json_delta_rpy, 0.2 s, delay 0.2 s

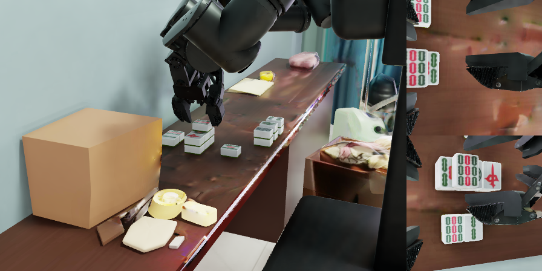R 398 -74 74, -1 48 -88, 100 2 0, 54. L 355 -5 66, 2 -48 -88, -100 -3 0, 62. Camera -135 1104 478, 38 -86 -35, -92 -40 0

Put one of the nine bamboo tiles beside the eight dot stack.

{"right": {"position": {"x": 10.9, "y": 5.7, "z": 0.5}, "grip": 0.65}, "left": {"position": {"x": 0.3, "y": 0.2, "z": 2.3}, "rotation": {"roll": 0.1, "pitch": 0.2, "yaw": -0.1}, "grip": 0.40}}
